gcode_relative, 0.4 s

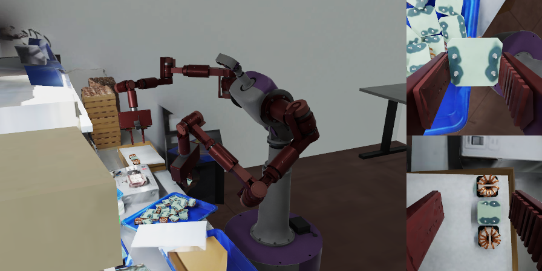R 705 -204 159, 0 38 -92, 100 5 2, 48. L 579 234 122, -16 -34 -93, -71 -61 35, 35. Base. Head 0 55. Camera 1023 1661 873, -32 -88 -34, -94 34 0

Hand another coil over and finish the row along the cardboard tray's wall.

T1 G91 G1 X-31.9 Y55.2 Z12.6 A25.3 B0.9 C-0.4 S48.5
T2 G91 G1 X15.3 Y-83.5 Z28.9 A-22.1 B14.7 C10.6 S24.4
